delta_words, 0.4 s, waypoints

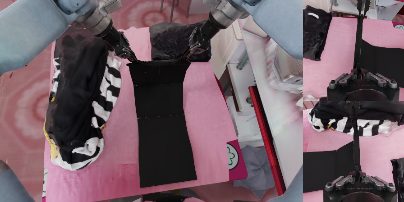R 112 605 444, -47 87 -12, -2 13 99, 10. L -54 605 432, 48 88 -3, 16 -13 -98, 10. Camera 851, 0 91 42, 100 0 0

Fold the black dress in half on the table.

R right 6 up 28 near 54 tipnear 1 ccw 1 close 10 L right 3 up 28 near 55 tipnear 2 cw 1 close 10
